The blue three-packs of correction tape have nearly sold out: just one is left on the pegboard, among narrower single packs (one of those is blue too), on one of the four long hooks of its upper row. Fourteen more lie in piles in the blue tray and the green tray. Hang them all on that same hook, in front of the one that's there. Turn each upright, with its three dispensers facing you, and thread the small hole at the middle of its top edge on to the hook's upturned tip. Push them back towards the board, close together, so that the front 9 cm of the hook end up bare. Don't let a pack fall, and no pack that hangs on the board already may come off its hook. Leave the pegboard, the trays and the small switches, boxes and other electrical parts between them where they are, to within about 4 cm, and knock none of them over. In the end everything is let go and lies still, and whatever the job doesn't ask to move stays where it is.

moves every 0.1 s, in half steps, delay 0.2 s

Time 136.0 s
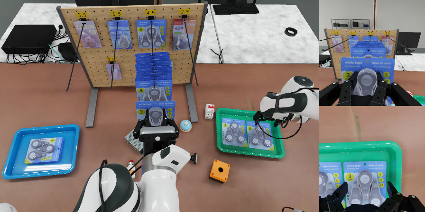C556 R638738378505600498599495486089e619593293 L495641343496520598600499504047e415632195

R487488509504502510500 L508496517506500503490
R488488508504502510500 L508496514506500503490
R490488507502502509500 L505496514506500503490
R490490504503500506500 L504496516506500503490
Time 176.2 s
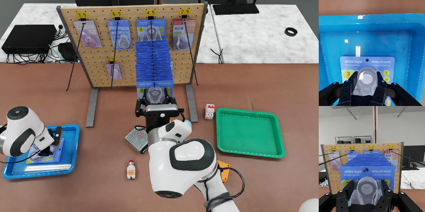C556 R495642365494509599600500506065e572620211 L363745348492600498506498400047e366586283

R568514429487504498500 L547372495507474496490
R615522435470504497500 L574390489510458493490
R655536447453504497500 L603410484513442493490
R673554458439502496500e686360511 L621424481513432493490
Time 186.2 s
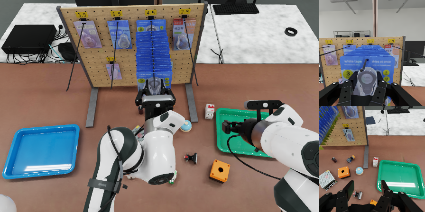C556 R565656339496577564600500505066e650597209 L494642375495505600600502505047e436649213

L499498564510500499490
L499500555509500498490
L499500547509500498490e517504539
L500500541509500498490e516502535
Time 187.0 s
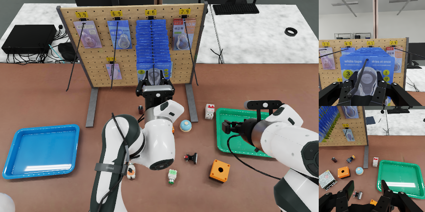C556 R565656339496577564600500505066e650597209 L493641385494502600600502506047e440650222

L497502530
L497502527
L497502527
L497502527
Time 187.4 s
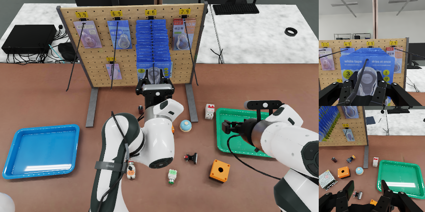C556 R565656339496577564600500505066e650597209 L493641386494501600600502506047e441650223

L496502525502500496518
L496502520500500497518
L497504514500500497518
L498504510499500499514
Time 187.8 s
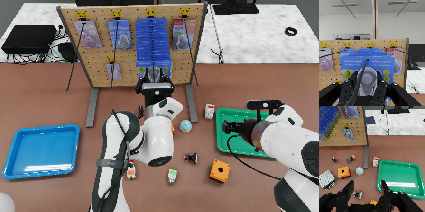C556 R565656339496577564600500505066e650597209 L493641388495500600600502505047e441650224

L504504499
L505506493
L503506492
L503506492
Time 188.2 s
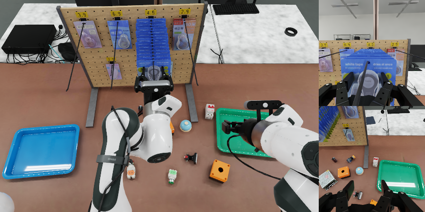C556 R565656339496577564600500505066e650597209 L492641390495500600600501505065e442650226

L503504492
L502502493
L500500492
L498500480
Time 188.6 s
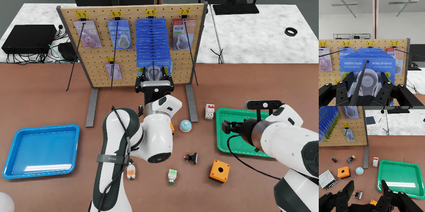C556 R565656339496577564600500505066e650597209 L493641390495501600600501505065e442649226

L498502469
L498506450
L494508435
L488514416
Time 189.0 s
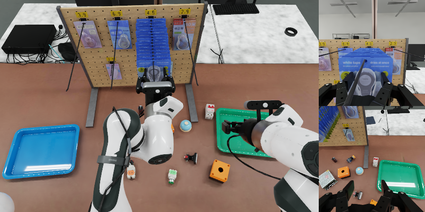C556 R565656339496577564600500505066e650597209 L495641389496501600600501504065e441649225

L484518406
L481522390
L480526380504496502500
L478524379506496500500e439522401
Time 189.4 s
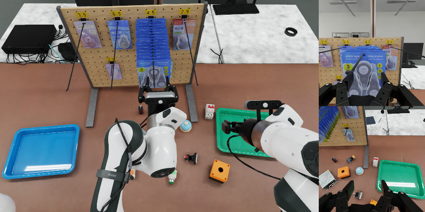C556 R565656339496577564600500505066e650597209 L497643380497502600600501503065e439649218

L477520383508496500500e437524408
L476514400508496500500
L475512417508496500500
L475504444507496502500
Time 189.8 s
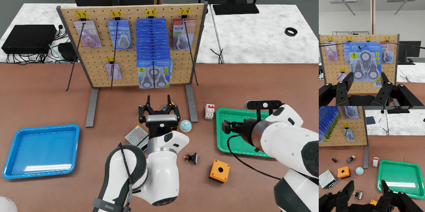C556 R565656339496577564600500505066e650597209 L498648360497503600600501503065e430649204

L476500462508496500500e474518469
L477494481508496500500
L478492493507496499500
L479492498506496500500
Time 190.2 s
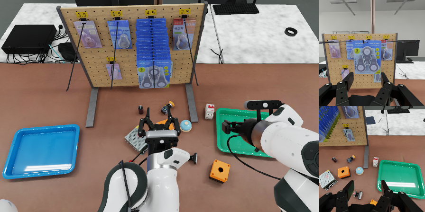C556 R565656339496577564600500505066e650597209 L498651351497503600600501503065e424649198

L479492498506496500500
L482492498506496500500
L482492498506496500500
L483492496
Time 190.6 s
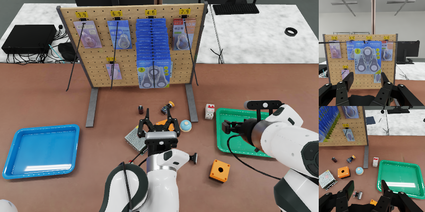C556 R565656339496577564600500505066e650597209 L497651350496502600600501504065e424649197

L487492495
L492492494
L497490494
L500490497
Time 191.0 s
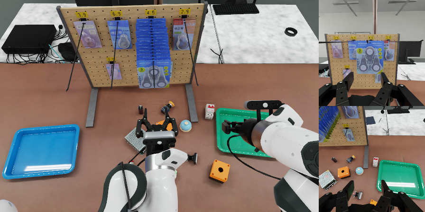C556 R565656339496577564600500505066e650597209 L495651351495502600600501505065e424649197

L500492500
L500496503
hold
hold
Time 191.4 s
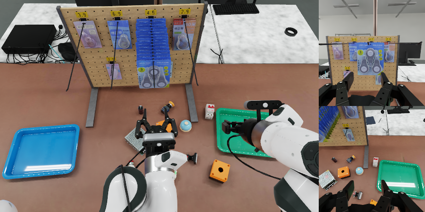C556 R565656339496577564600500505066e650597209 L495650350495500600600501505065e423651196

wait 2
L503502503
L503502503
L503502503
L503502503
L503502503
L503502503
L503502503
L503502503
L504502502
L504502502
L504502499
L504502499
L504502499
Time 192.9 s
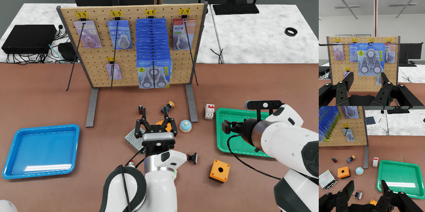C556 R565656339496577564600500505066e650597209 L494650350494499600600501506065e423652196

L504502499
L503502500
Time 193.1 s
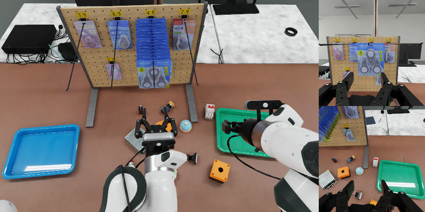C556 R565656339496577564600500505066e650597209 L494650350494499600600500506065e423652196

done
